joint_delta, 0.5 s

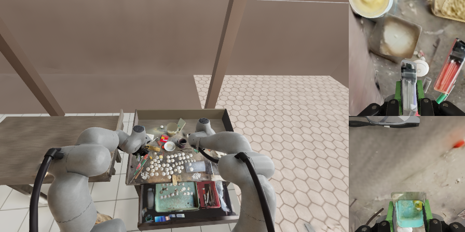R joints 3 39 10 -99 -10 137 59, 654 -167 30, 0 -1 -100, -64 -76 1, 39. L joints 23 27 -25 -125 33 145 -30, 550 290 29, 1 13 -99, 4 -99 -13, 21. Camera -46 10 1099, 70 2 -71, 7 -100 3

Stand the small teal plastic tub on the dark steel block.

R513361491333543531661461 L531375405355438528644479
